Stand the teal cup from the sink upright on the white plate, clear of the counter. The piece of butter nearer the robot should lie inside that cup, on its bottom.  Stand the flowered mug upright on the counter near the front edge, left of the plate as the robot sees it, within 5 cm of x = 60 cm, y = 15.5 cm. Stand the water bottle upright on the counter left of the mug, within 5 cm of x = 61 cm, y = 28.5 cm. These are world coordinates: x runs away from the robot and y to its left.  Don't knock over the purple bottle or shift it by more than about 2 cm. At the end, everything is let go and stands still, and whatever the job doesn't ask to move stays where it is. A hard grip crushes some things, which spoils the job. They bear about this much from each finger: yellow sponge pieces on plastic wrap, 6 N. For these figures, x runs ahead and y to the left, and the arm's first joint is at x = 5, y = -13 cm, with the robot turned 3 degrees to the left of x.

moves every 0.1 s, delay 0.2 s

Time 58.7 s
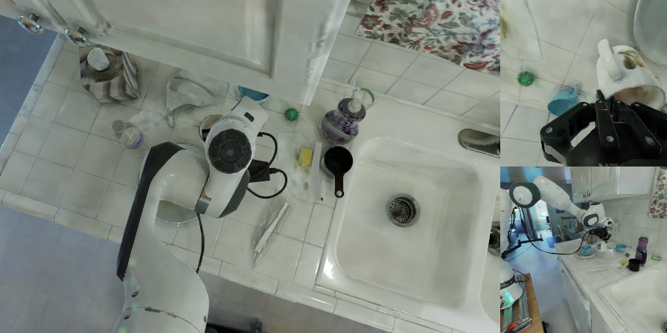C577 R488716321495590542401500488009e461622186

R499499502
R499499502
R499499502
R499499502
R499499502
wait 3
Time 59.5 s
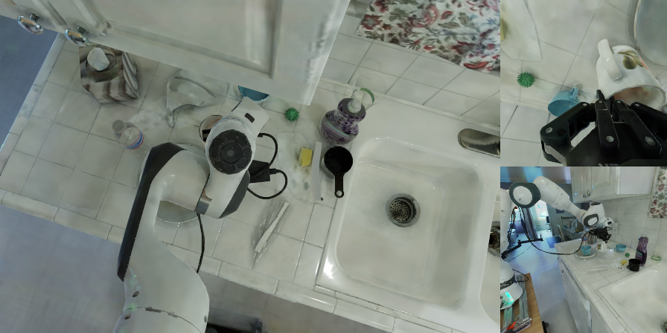C577 R487716322495590543401500488009e461622186

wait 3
R492481496500502500491
R484461493500504500491
R477452488500505500491
R471450482499506500491
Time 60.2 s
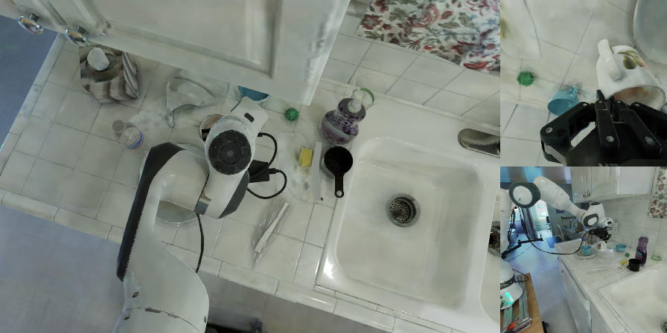C577 R487713322495590544401500489009e460620184

R466461474498506500491
R464472469497506500491
R462485464496506500491
R462493462496506499491
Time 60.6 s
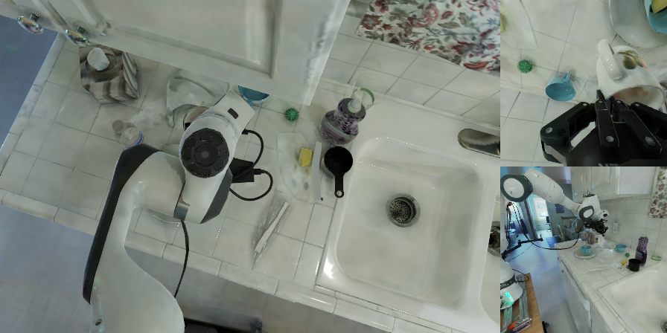C577 R478699319497589546400500494009e455614177

R469497466497506499491
R469499467498506498491
R469499468499506498491
R466499468500506498491
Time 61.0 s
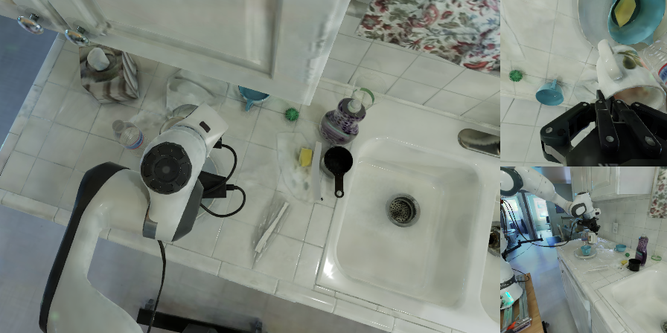C577 R465698309497590544400498499009e448608169

R474498475500505498491
R472498476500505497491
R470499477500505497491
R465501476500506498491
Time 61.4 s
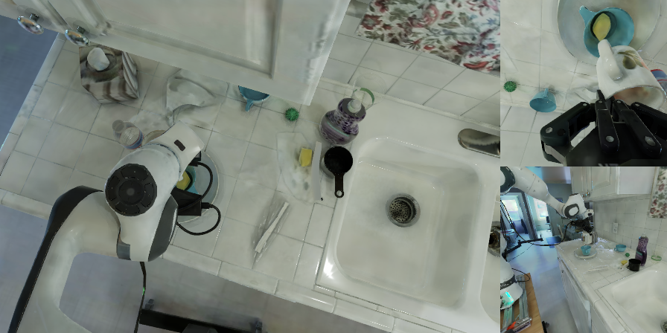C577 R456699302499590543400498502009e444605163

R471500481501505498491
R469501483501505498491
R468502484501505498491
R463503484501506498491
